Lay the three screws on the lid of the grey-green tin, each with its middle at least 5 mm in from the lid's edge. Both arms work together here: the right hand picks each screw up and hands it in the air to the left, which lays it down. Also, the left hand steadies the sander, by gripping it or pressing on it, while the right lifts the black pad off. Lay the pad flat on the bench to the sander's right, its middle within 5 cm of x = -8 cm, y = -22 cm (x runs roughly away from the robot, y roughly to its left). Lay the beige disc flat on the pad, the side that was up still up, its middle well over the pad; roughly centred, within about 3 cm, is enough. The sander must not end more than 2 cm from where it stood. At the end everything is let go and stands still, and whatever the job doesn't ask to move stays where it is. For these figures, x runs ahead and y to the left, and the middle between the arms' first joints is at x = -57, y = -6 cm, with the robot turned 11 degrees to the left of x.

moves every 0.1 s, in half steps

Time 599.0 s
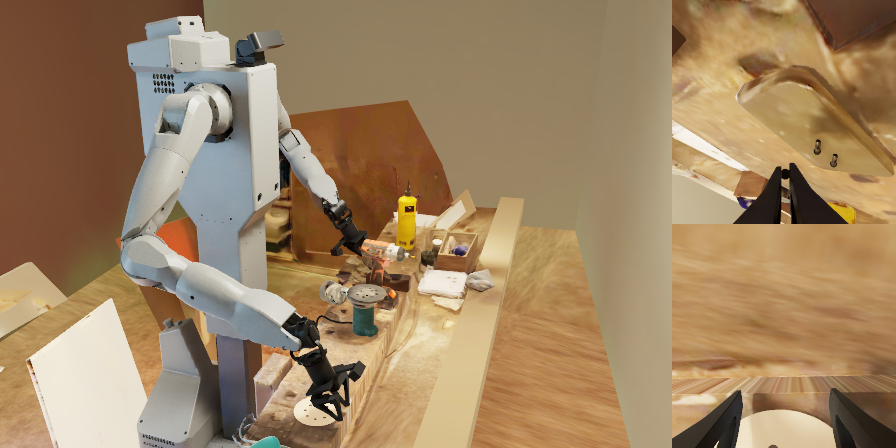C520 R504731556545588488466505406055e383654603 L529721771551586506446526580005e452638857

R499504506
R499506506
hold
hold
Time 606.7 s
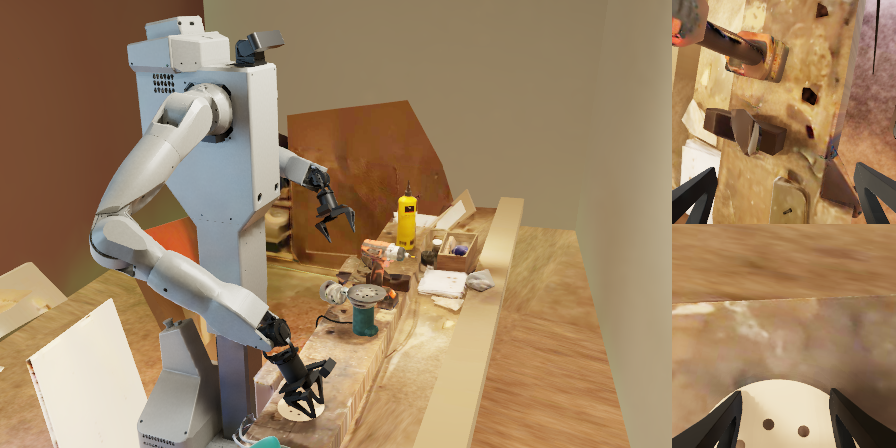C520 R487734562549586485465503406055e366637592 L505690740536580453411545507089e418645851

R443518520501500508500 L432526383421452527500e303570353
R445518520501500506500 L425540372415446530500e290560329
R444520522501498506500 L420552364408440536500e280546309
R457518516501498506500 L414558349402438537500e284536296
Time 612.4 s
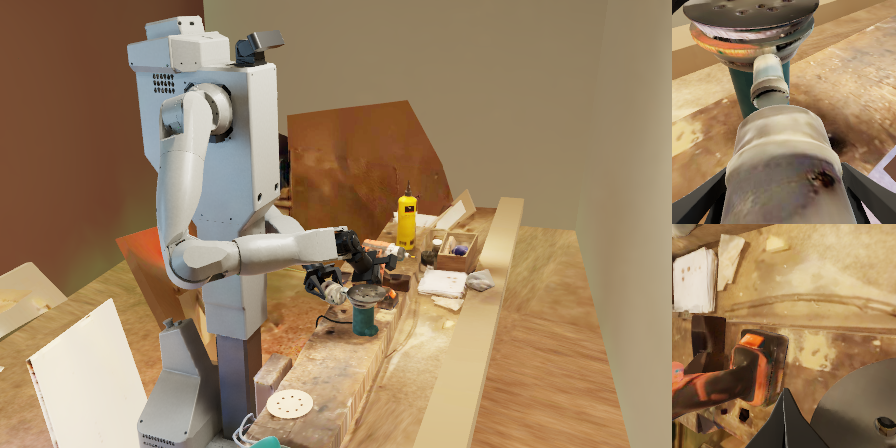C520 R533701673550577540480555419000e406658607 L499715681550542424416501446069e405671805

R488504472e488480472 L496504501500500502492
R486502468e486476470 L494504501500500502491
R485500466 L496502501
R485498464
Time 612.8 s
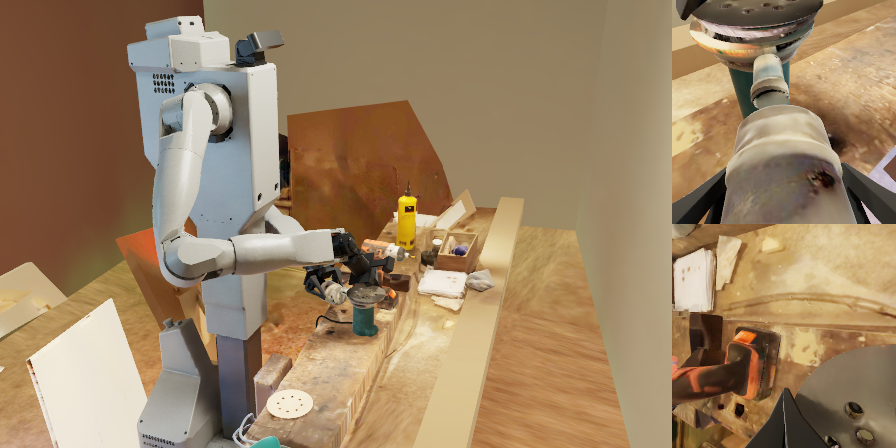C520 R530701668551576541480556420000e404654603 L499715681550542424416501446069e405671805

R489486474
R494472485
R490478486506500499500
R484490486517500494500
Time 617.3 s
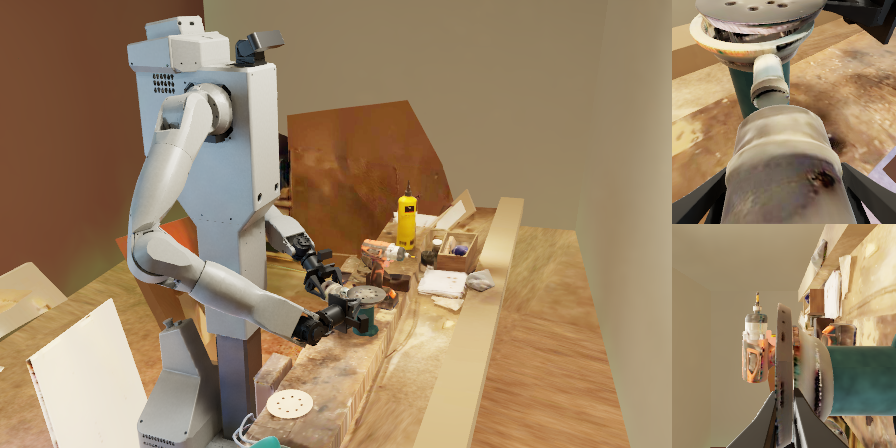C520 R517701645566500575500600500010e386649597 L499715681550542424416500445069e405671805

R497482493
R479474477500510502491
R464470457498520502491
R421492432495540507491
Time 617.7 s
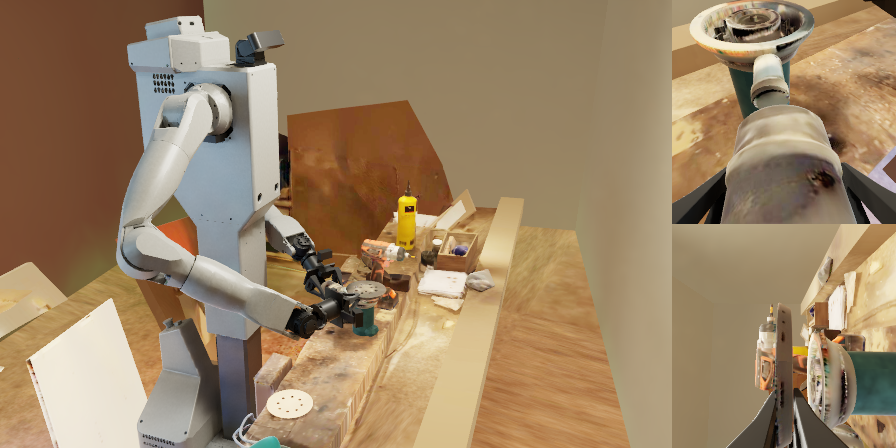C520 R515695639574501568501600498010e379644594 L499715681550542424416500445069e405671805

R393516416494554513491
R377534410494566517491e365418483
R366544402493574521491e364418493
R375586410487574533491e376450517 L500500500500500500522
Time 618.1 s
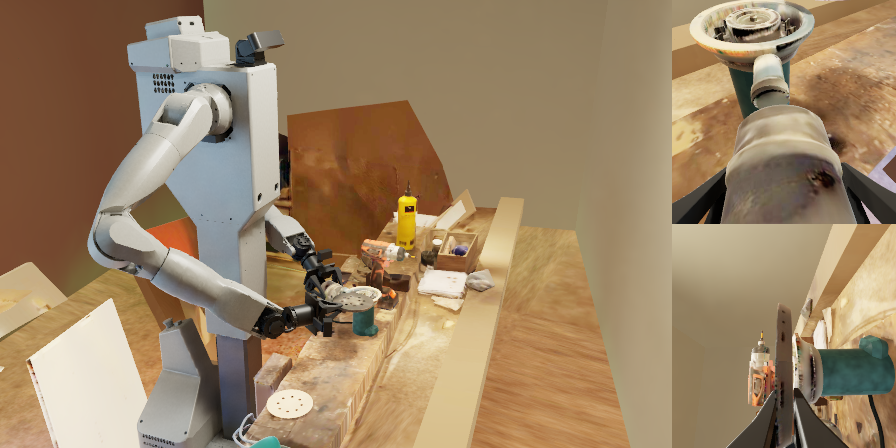C520 R503699629588507547494600496010e365636592 L499715681550542424416500446072e405671805

R380628420486574542491e385482540 L500502500500500500522
R394650435486566544491e403514561 L502500500500500498515
R410660453488556545491e420542578 L506498499
R427642476495540536491e438552582 L501494504
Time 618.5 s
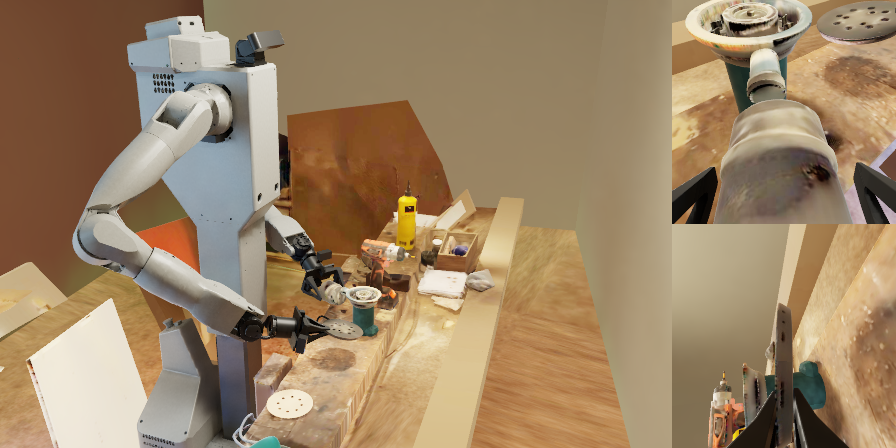C520 R494714618595525521477597492010e355637597 L498716681549542424416499446088e404671806

R448608495499524522491e457554575 L499492510
R470560512503508508491 L486486524
R494518513 L477478535
R506506501499498504521e495516522 L470476552
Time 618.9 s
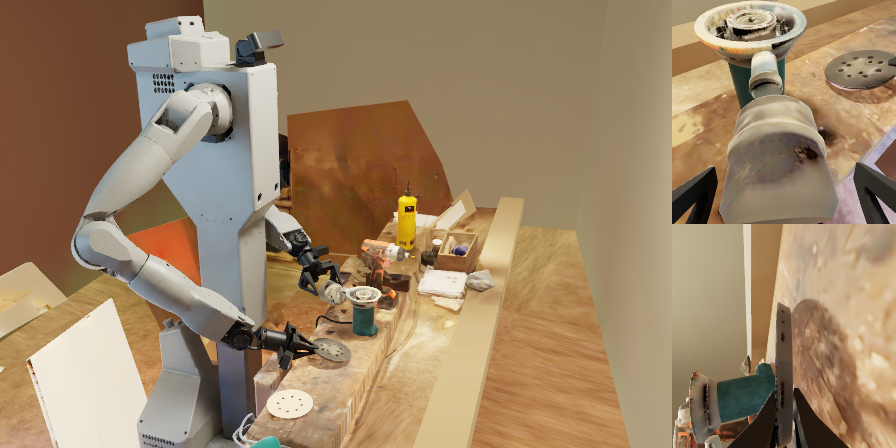C520 R487726620594532515469595495011e350643606 L495713685549542424416500446088e402669810

R505512497499500510521e492518525 L466474558
R500520502498502526517 L466474554
R494526513496500540500 L467478546
R482508510497498524500e485496508 L479484531
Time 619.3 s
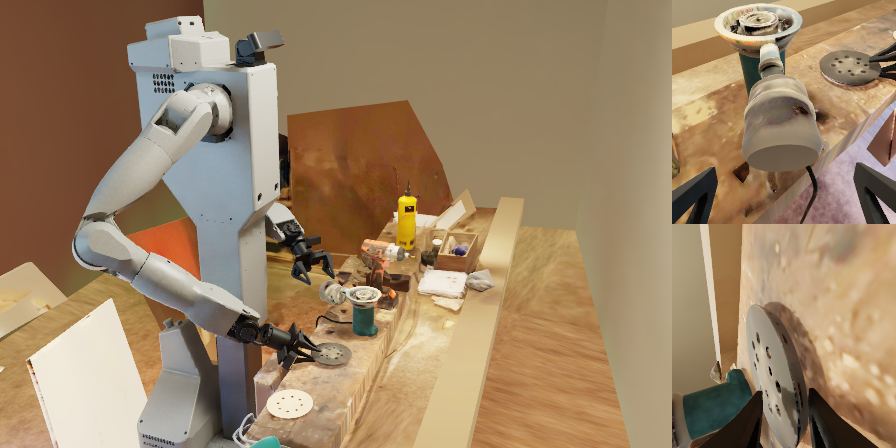C520 R487731620586548514452588493029e349644607 L489709694549542424416500446088e397663819

R475494494e471498518 L487490520
R467498493 L495494509
R453514516 L501496504
R451490503486486510500 L504496503
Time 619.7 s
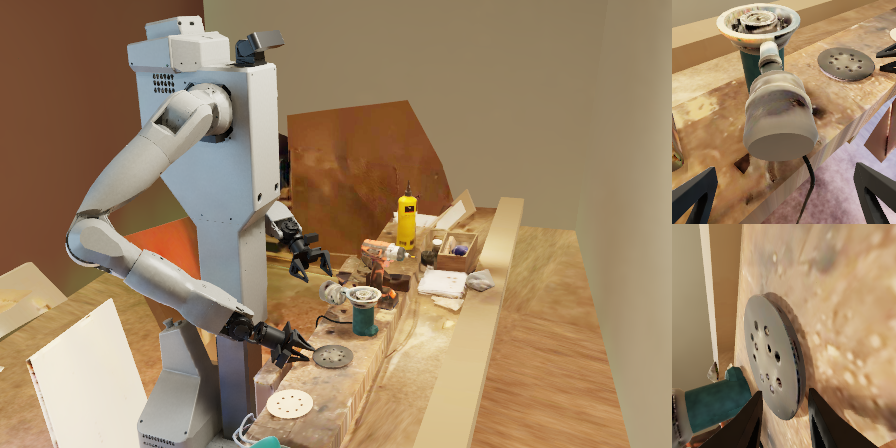C520 R483729618586550512451587492029e345643609 L488708696549542424416500446088e395661821

R452464481472476514500e474434456
R475460434455466520517e502426432
R493480436466474515517
R508488426461470519510
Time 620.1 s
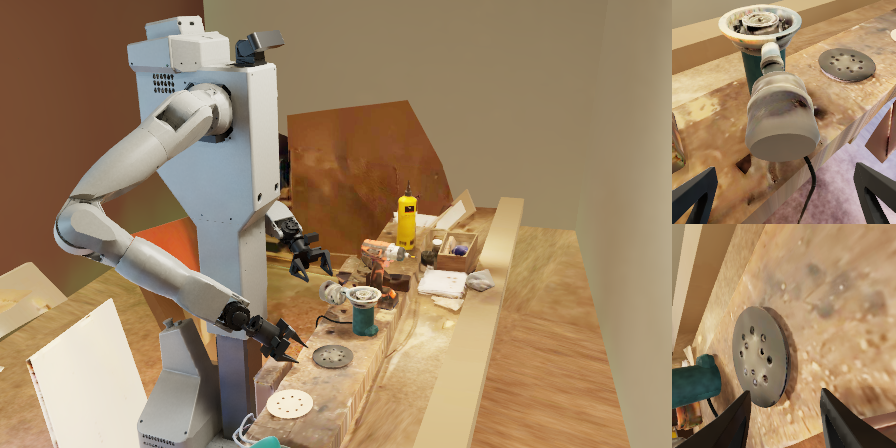C520 R477724608576564514446574460045e345630598 L488707696549542424416500446088e395661821

R508490447472478514500
R517486420463472517500
R518488428470478512500
R522488412461472517500
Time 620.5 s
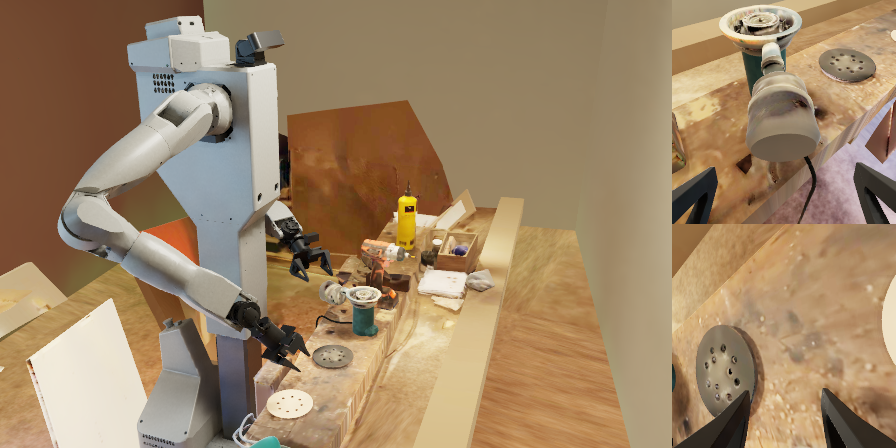C520 R479723598567573512447558439045e351624590 L488707696549542424416500446088e395661822

R521488424468478514500
R520490418463474517500
R521486424468476512500
R524486415464474515500
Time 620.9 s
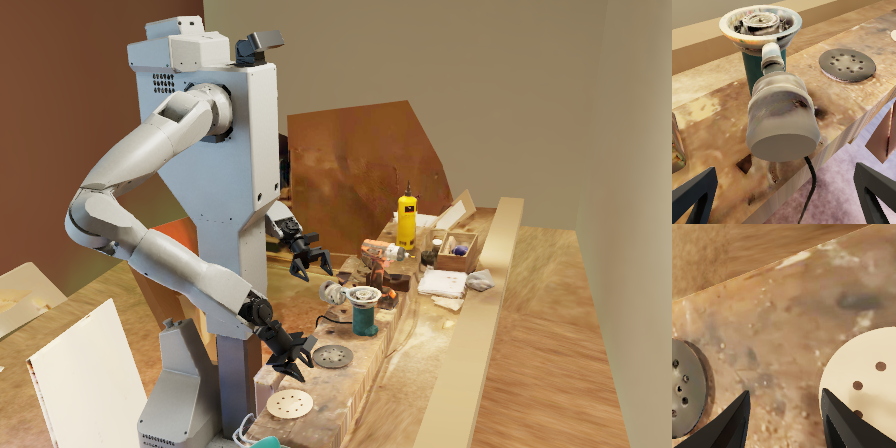C520 R482722582556583504456533416045e358621585 L488707696549542424416500446088e395661822

R523486424466478513500e530502488
R523496420466476515500
R520496446479484509500
R518506442476482511500
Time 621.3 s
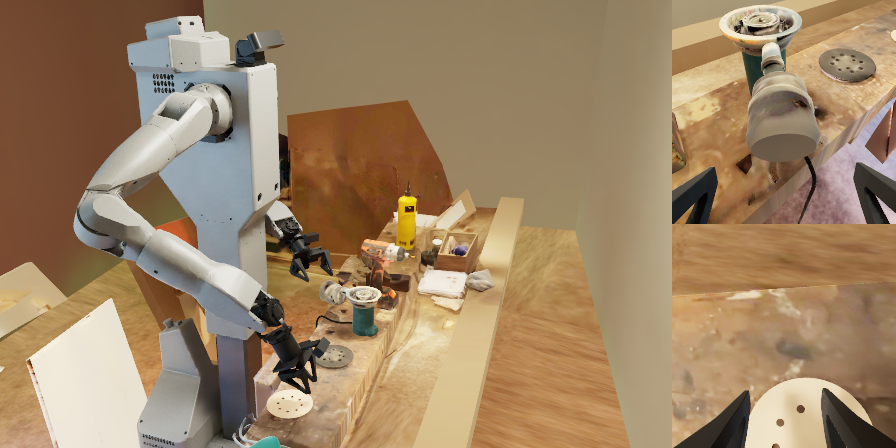C520 R485721568548587493468510406045e364622583 L488707696549542424416500446088e395661822

R515504464483486508500
R511526477491496505500
R515542492
R504552501
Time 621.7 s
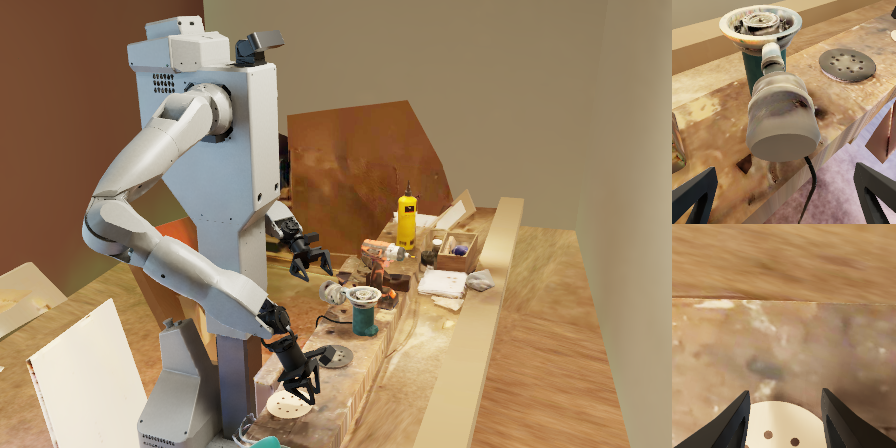C520 R487725562546588489472503404045e367625583 L488707696549542424416500446088e395661822

R505540509
R505516505
R504504499
R505498497
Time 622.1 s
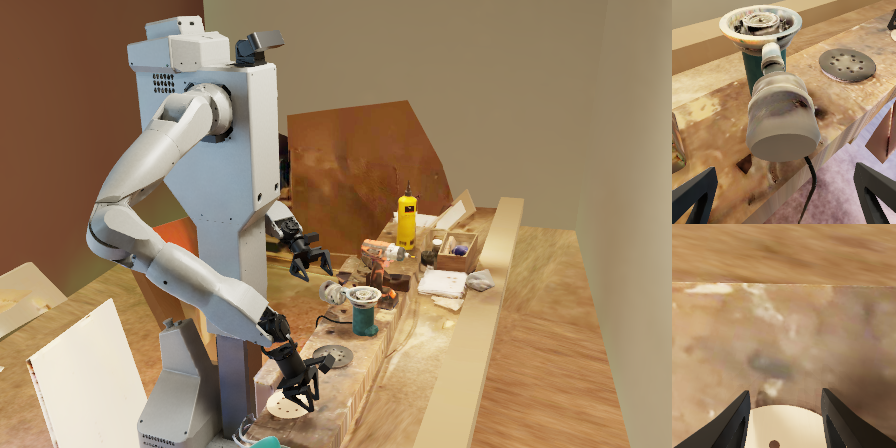C520 R486731564545589490472504404045e368629586 L488707696549542424416500446088e395661822

R504498499
hold
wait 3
R498506502
R497510506
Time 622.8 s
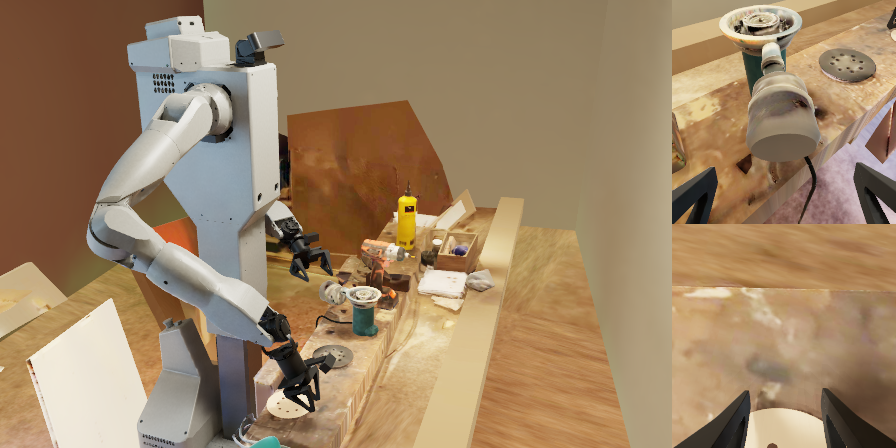C520 R487731564546588490472504404045e369629586 L488707696549542424416500446088e395661822

R497510506
R497508504
R497508504
R498508502
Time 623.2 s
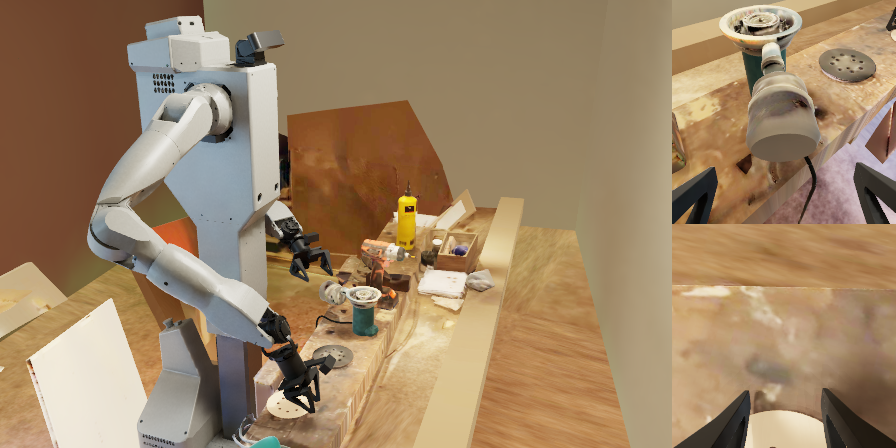C520 R487732564546588490471504404045e369630586 L488707696549542424416500446088e395661822

R497508504
R500508502
R500506502
R500506500
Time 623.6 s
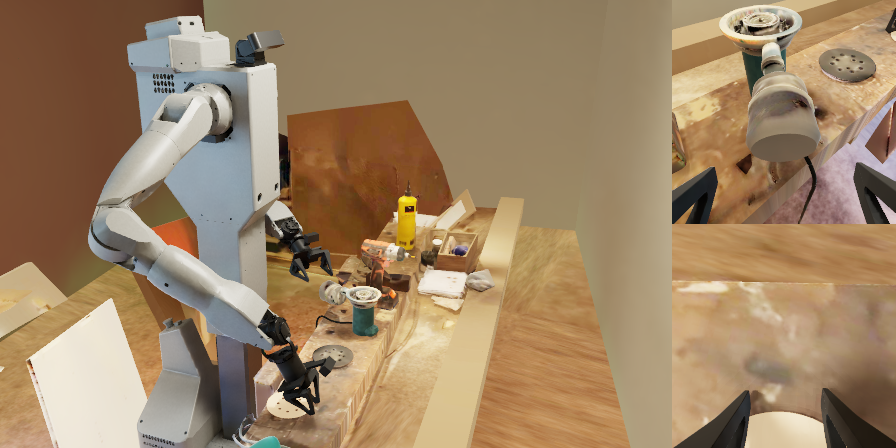C520 R486734564546588490471504404045e369631586 L488707696549542424416500446088e395661822

R500506502
R500506502
R500506502
R500506502
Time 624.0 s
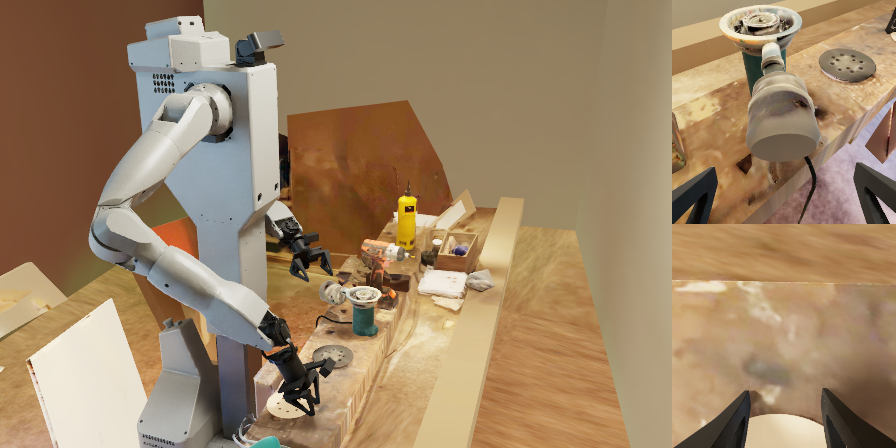C520 R487734564546588490471504404045e369631587 L488707696549542424416500446088e395661822

R500508502
R500510502
R500500500
R500500500
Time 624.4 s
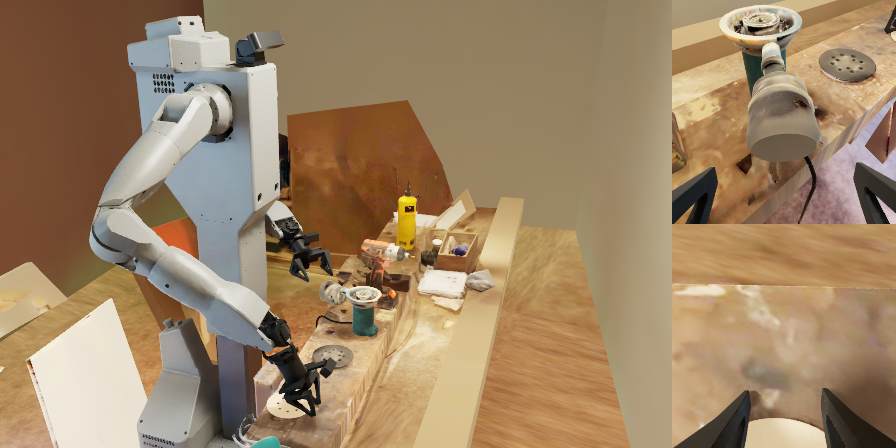C520 R487734564546588490472504404045e369632587 L488707696549542424416500446088e395661822

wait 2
R496504501
R493504505
R489506507
R487506508
R479506509
R470506510
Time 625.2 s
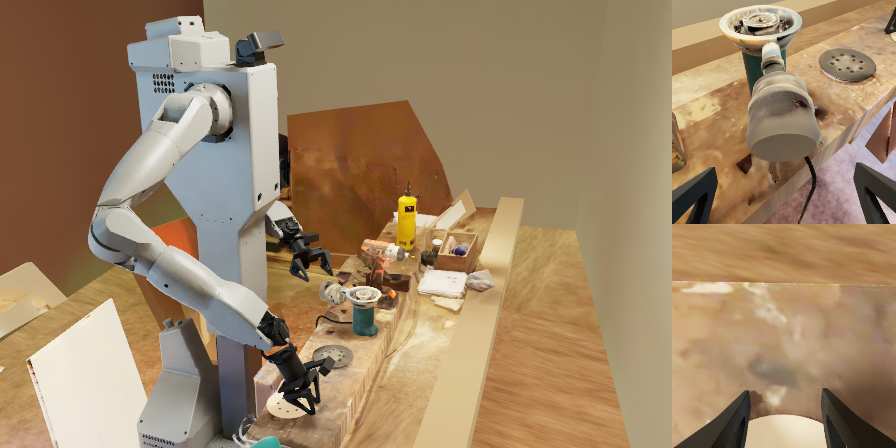C520 R486734565548587490472504404045e368631587 L488707696549542424416500446088e395661822

R466504509
R465504507
R465506507
R465506507
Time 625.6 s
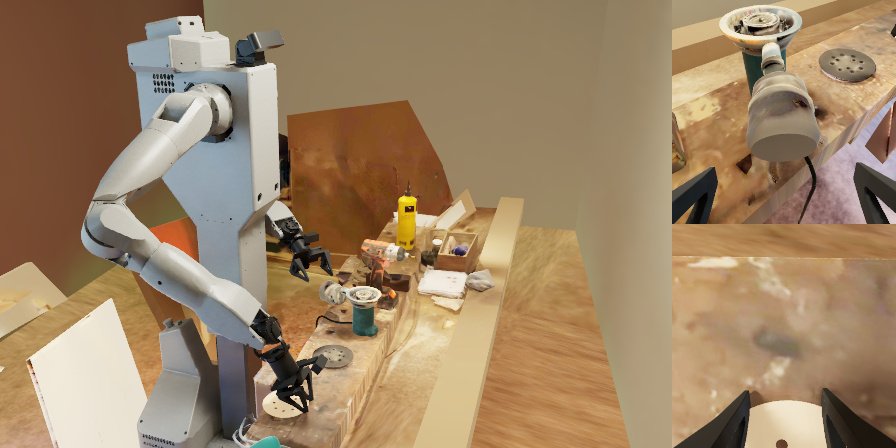C520 R482734567548587490472504404045e365628586 L488707696549542424416500446088e395661822

R473506504
R479508503
R486508500
R488508500
R488508500
R488508500
R488506500
R490506501
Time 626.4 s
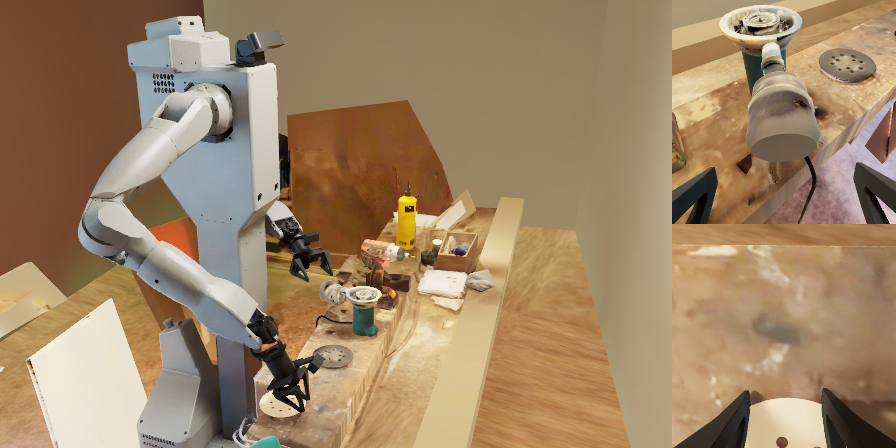C520 R480734567548587490472504404045e364627585 L488707696549542424416500446088e395661822

R492506501
R494506501
R496504501
R496504501
R496504501
R492504501
R488504502
R490502503
R492500503
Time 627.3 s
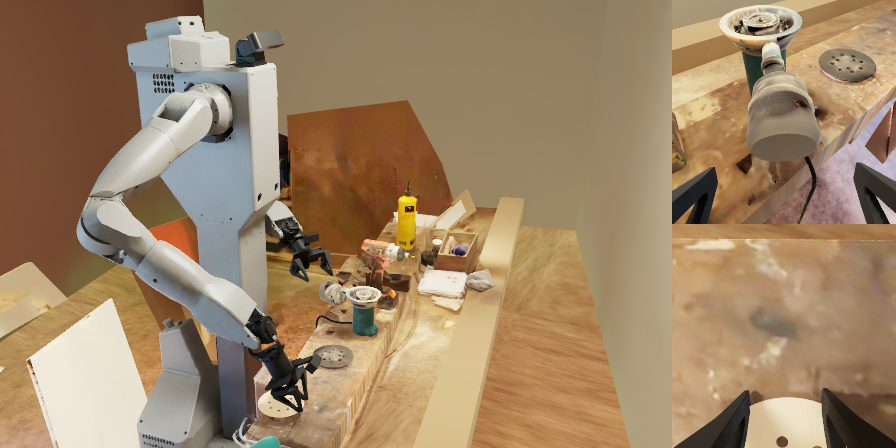C520 R479734567548587490472504404045e363626585 L488707696549542424416500446088e395661822

R500488502
R504476501
R506466503502500498485
R508454499501500494485
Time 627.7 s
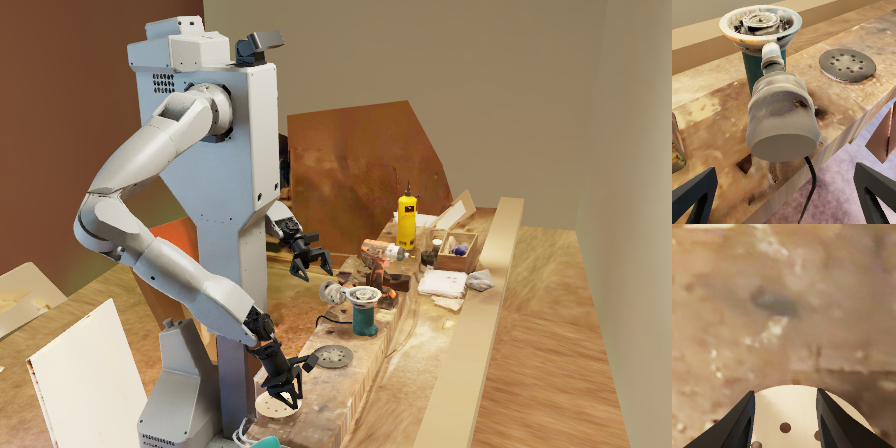C520 R476733569544589491471505404034e362623584 L488707696549542424416500446088e395661822

R502448500508508485492
R501456496511512481500
R488466500515514482500
R489474505514510486500
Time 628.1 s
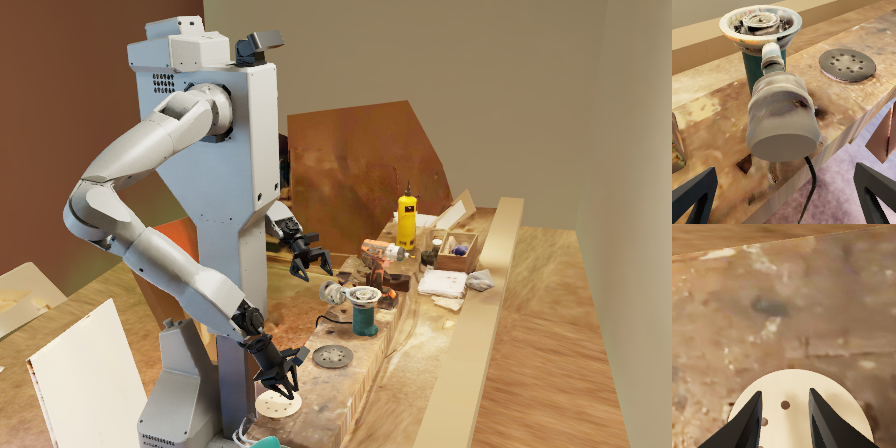C520 R473726568552585494463516408029e358615582 L488707696549542424416500446088e395661822

R486482514519514480500
R487484506522520475500
R479488507524524473500
R475494507524522475500e470488510
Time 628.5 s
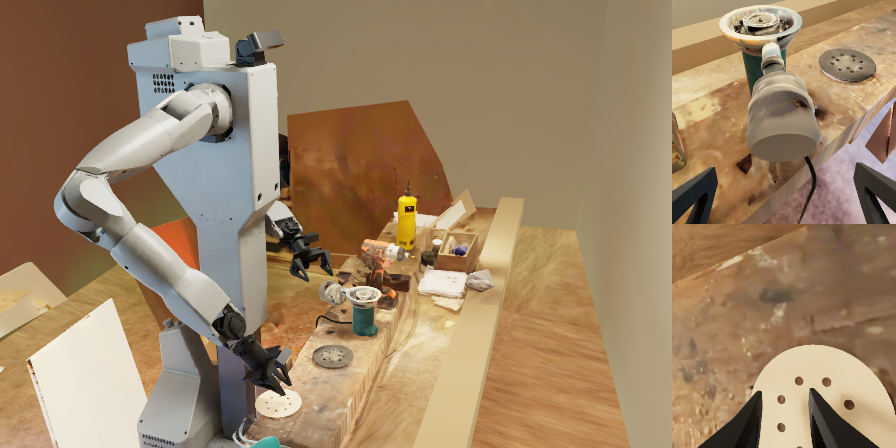C520 R468725570563577500455537419029e354610581 L488707696549542424416500446088e395661822

R470496510526524473500e466498515
R477494507524524475500
R464496513535532467500
R451496517547542456500
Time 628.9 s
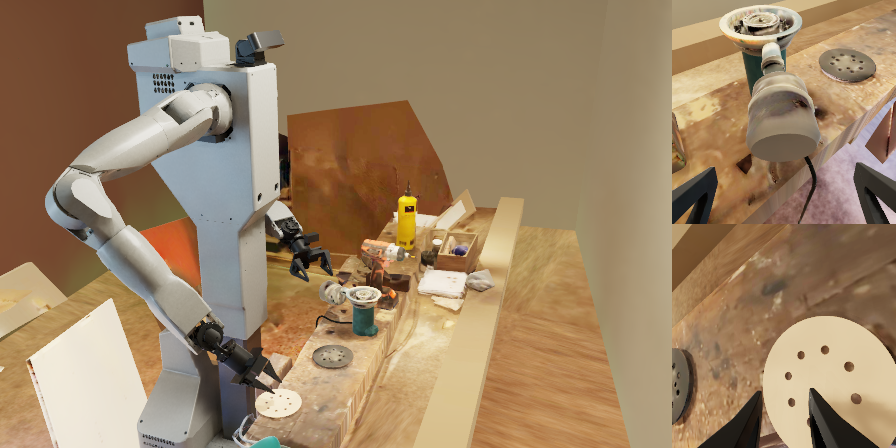C520 R462724572577564502451561438029e347610585 L488707696549542424416500446088e395661822

R437500515551548453500
R431504517553552451500e414566593
R426508520553552453500e409584618
R443512514550548446500e424612641
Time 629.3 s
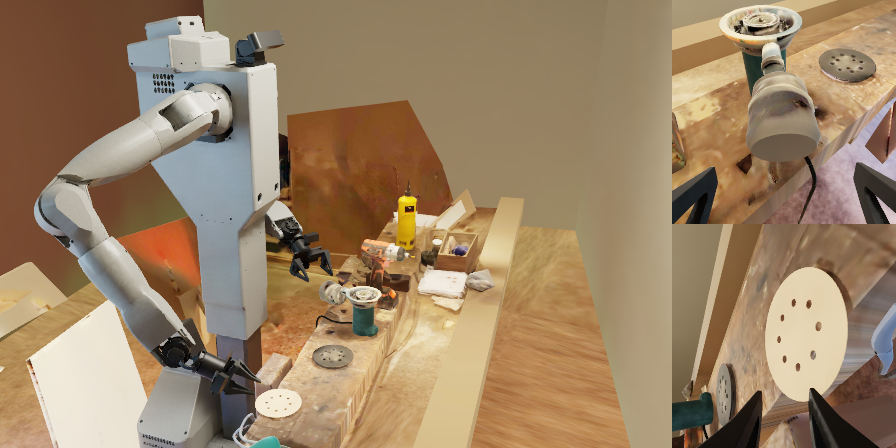C520 R450727576590544497457586474029e335619598 L488707696549542424416500446088e395661822

R457510506545550436500e443636664
R474524496536544428500e477664675
R482540496529542421500e513684682
R490542497522536428500e533676668
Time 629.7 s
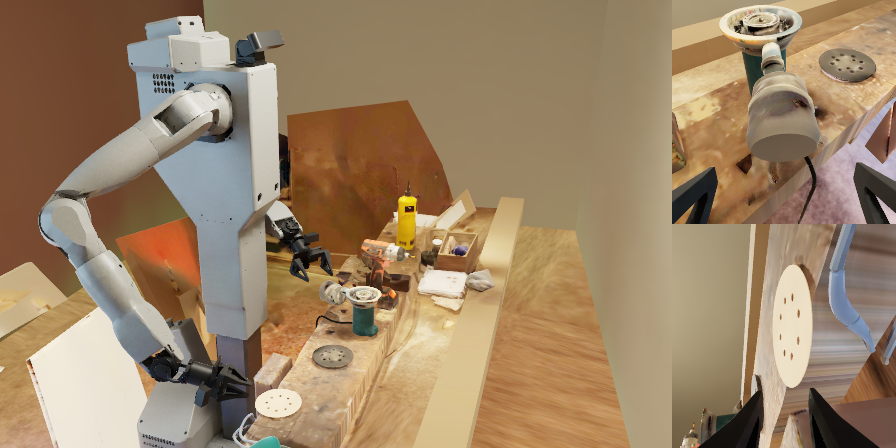C520 R445729576596525489474596492029e330633613 L488707696549542424416500446088e395661822

R498542498517532434500e549662652
R504532501513526447500e548628620
R510522503510520461500e542596589
R514512502504514474500e532562557
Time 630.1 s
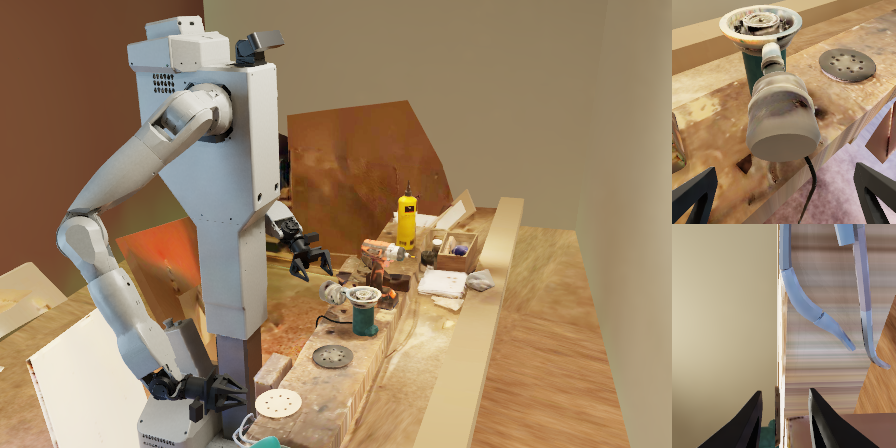C520 R443735577598505479495600501029e333648628 L488707696549542424416500446088e395661822

R516500498500508488500
R518484488497502493500
R515476480495502493500
R514480484495502495500
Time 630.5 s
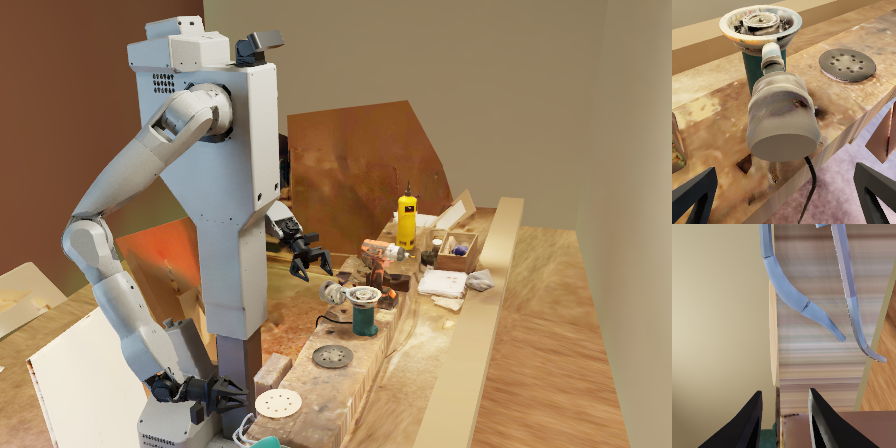C520 R444736578598502478498600502030e335651631 L488707696549542424416500446088e395661822

R514484486495502495500
R514484488495502495500
R512486490
R507492495
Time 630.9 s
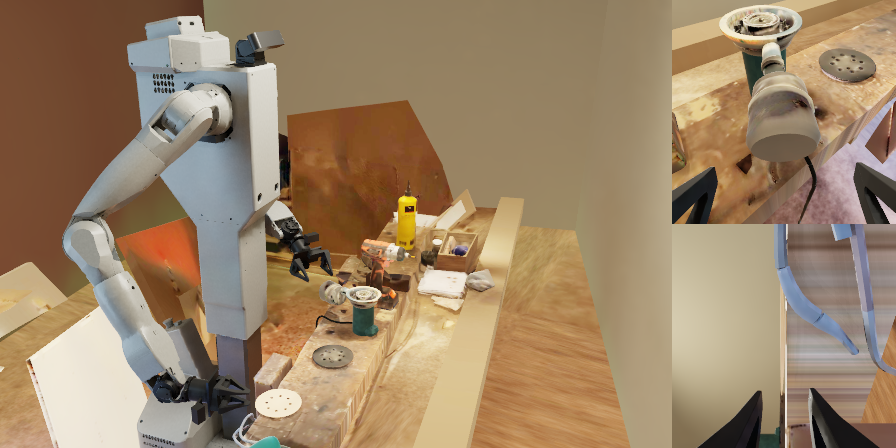C520 R445734576597500477500600501030e336651631 L488707696549542424416500446088e395661822

R504496501
R502498500
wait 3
R509500495
R517500492
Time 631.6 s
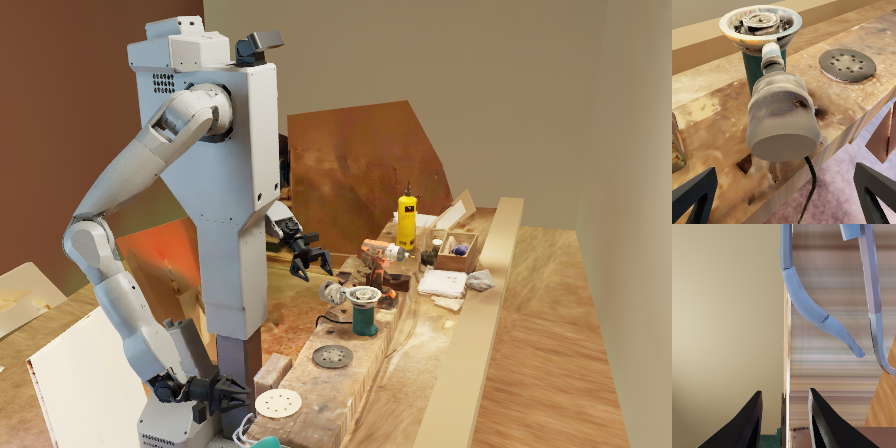C520 R446734576597500477500600500030e336652631 L488707696549542424416500446088e395661822

R528500486
R534500485e520522513
R530500488e518522517
R521500493
